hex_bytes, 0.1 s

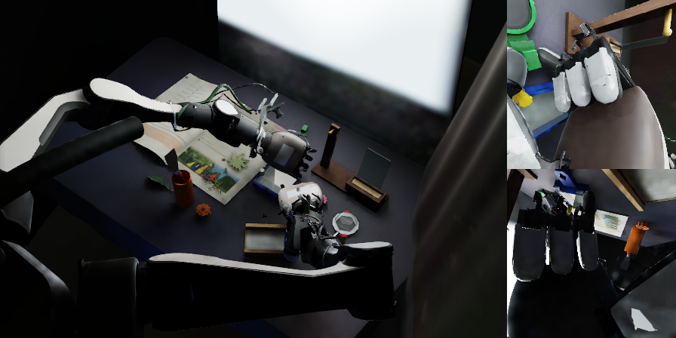R 94 1066 658, -37 93 2, -5 0 -100, 94, tips 16 130 75, 18 8 85, 9 71 10, 26 66 -2, 39 65 -17. L 95 1095 905, 5 97 22, 89 6 -45, 13, tips 37 -83 74, 36 -40 78, 25 -66 19, 40 -65 2, 52 -63 -12. Camera 1119, 0 79 62, 100 0 0

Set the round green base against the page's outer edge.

8008008008008008000008008008008008008008008008008008008008008008007FF80A7F9800800800FFF800800800800800800800800800800800800800800800
